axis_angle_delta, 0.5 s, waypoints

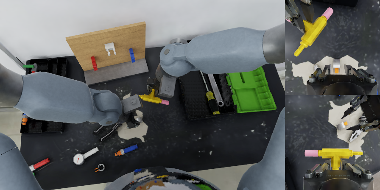R 414 -63 93, 2 20 -98, 28 94 20, 24. L 325 10 49, 7 -30 -95, -98 -20 -1, 35. Camera 111 15 940, 34 -4 -94, -12 -99 0

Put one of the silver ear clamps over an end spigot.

right position: 0.0 0.0 0.0; rotation: -0.98 0.14 -0.15 0.1; gripper: 0.0
left position: 0.3 -0.7 -2.2; rotation: 0.91 -0.03 0.41 0.3; gripper: 3.6
